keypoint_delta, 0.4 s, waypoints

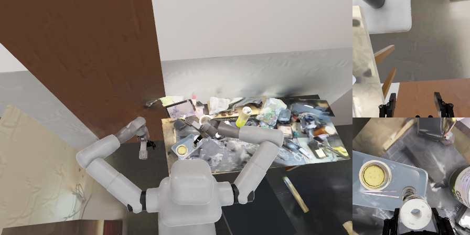R 123 1213 502, -18 97 15, 63 0 77, 56. L -221 1217 438, 0 99 -14, -100 -1 -4, 68. Camera 1344, -2 87 48, 100 2 0

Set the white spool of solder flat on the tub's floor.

R469501502504501508498501495 L500500500504500500495500500
